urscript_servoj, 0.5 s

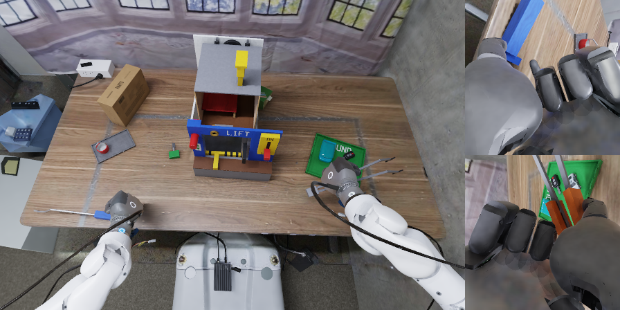R joints -87 -63 15 -142 -78 18 55, 424 -339 159, 27 -67 -69, -94 -34 -4, 40, tips -56 -135 240, -52 -185 239, -21 -141 139, -5 -146 136, 10 -156 126. L joints 97 67 8 -139 92 23 -54, 332 357 62, 5 67 -74, 100 -8 0, 45, tips -50 136 230, -50 192 229, -19 147 133, 2 149 132, 19 156 121. Camera 150 12 880, 44 -1 -90, 1 -100 2
servoj([-1.5239, -1.1029, 0.2571, -2.4770, -1.3605, 0.3088, 0.9578]) # right
rq_move(147) # right
set_thumb([-0.056, -0.135, 0.240]) # right
set_index([-0.052, -0.185, 0.239]) # right
set_middle([-0.021, -0.141, 0.139]) # right
set_ring([-0.005, -0.146, 0.136]) # right
set_little([0.010, -0.156, 0.126]) # right
servoj([1.6969, 1.1687, 0.1394, -2.4218, 1.6101, 0.4043, -0.9379]) # left
rq_move(137) # left
set_thumb([-0.050, 0.136, 0.230]) # left
set_index([-0.050, 0.192, 0.229]) # left
set_middle([-0.019, 0.147, 0.133]) # left
set_ring([0.002, 0.149, 0.132]) # left
set_little([0.019, 0.156, 0.121]) # left

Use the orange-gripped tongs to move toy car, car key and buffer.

servoj([-1.5496, -1.0098, -0.0030, -2.4277, -1.7053, 0.1553, 1.0681]) # right
servoj([1.6982, 1.1638, 0.1369, -2.4216, 1.6116, 0.3995, -0.9375]) # left
rq_move(131) # left
set_thumb([-0.050, 0.136, 0.229]) # left
